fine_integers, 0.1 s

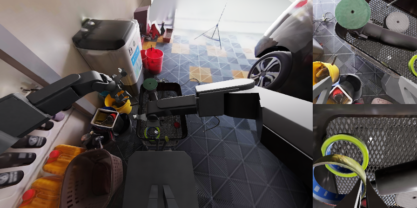R 417 47 84, -1 1 -100, 100 1 -1, 6. L 557 199 213, 32 -47 -82, -84 -54 -1, 99. Base. Camera 218 25 656, 50 1 -87, 0 -100 -1
41650,4695,8393,-22021,-22197,33,648,55677,19896,21338,24223,-13189,7637,9897,0,0,0

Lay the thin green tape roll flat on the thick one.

41400,5068,7838,-21913,-22317,126,50,55667,19878,21342,24219,-13185,7635,9992,0,0,5
